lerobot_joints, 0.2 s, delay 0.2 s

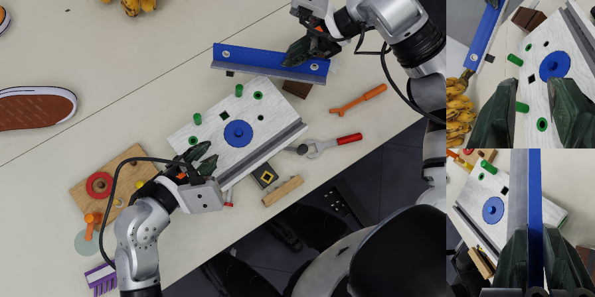R joints -85 -60 39 31 42 78 69, 349 -155 172, 27 66 -70, 56 -70 -45, 10. L joints -42 65 -28 -5 -25 -19 -51, 295 53 164, 22 -92 -33, -71 8 -70, 25. Camera 164 128 771, 20 -15 -97, -59 -81 1
{"right_j1.pos": -84.9, "right_j2.pos": -60.4, "right_j3.pos": 39.4, "right_j4.pos": 30.8, "right_j5.pos": 42.0, "right_j6.pos": 78.1, "right_j7.pos": 69.3, "right_grip.pos": 12, "left_j1.pos": -41.6, "left_j2.pos": 64.6, "left_j3.pos": -27.9, "left_j4.pos": -4.7, "left_j5.pos": -25.2, "left_j6.pos": -19.3, "left_j7.pos": -51.4, "left_grip.pos": 31}

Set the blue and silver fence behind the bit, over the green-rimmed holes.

{"right_j1.pos": -86.7, "right_j2.pos": -54.0, "right_j3.pos": 37.6, "right_j4.pos": 27.2, "right_j5.pos": 48.4, "right_j6.pos": 83.1, "right_j7.pos": 65.4, "right_grip.pos": 0, "left_j1.pos": -48.4, "left_j2.pos": 61.1, "left_j3.pos": -27.8, "left_j4.pos": 7.8, "left_j5.pos": -24.9, "left_j6.pos": -31.7, "left_j7.pos": -62.5, "left_grip.pos": 29}
